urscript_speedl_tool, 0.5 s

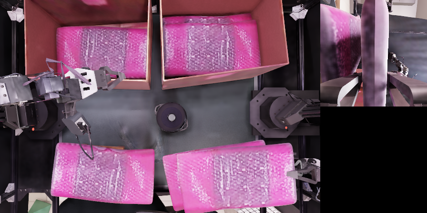R 402 698 -194, -99 2 -12, -1 -100 -4, 32. L -115 559 86, 65 73 22, 75 -66 1, 53. Camera 921, 0 100 2, 100 0 0

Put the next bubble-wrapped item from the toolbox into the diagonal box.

speedl(in_tool([0.000, 0.001, 0.000, 0.00, 0.00, 0.01]), a=5) # right
rq_move(255) # right
speedl(in_tool([-0.001, 0.001, -0.002, 0.00, -0.01, 0.00]), a=5) # left
rq_move(0) # left
